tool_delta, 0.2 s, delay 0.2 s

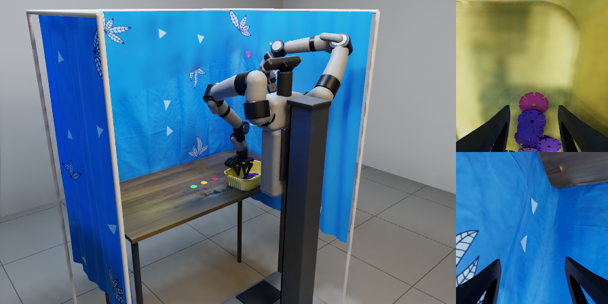R 174 386 2001, 0 78 63, -92 24 -30, 59. L 70 790 1831, 1 100 -1, -74 2 67, 45. Camera 824, 0 34 94, 100 0 0

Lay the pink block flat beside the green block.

R500500500500500500501 L498499509499499501501
